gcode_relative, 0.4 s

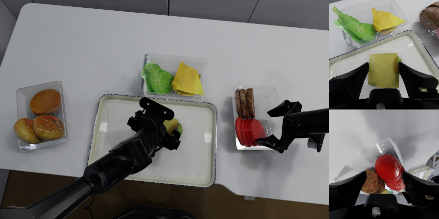R 372 -269 66, 8 48 -87, -91 40 13, 96. L 344 35 71, 53 -19 -83, -36 -93 -2, 79. Camera 156 11 759, 33 3 -95, 11 -99 1

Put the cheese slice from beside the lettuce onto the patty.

T1 G91 G1 X0.0 Y0.0 Z0.0 A0.0 B0.0 C0.0 S94.9
T2 G91 G1 X0.9 Y-0.9 Z-3.7 A0.0 B0.0 C0.0 S75.6
